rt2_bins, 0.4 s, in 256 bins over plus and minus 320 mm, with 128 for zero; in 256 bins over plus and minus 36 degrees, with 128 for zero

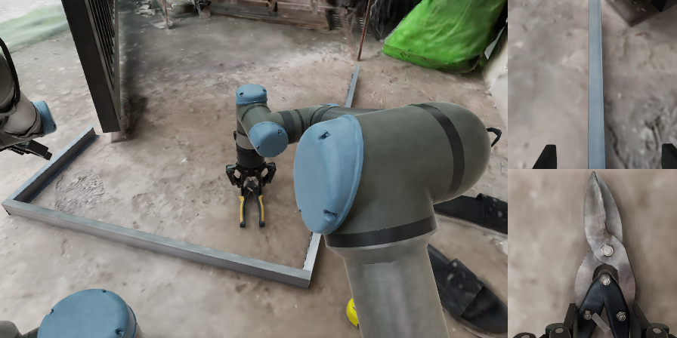R 534 240 12, -1 0 -100, 38 -92 0, 47. L 391 838 109, 50 3 -86, 5 -100 0, 87. Camera -127 10 706, 71 24 -66, 31 -95 -1

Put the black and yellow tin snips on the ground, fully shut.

0 128 128 129 127 127 128 236 128 128 128 128 128 128 0
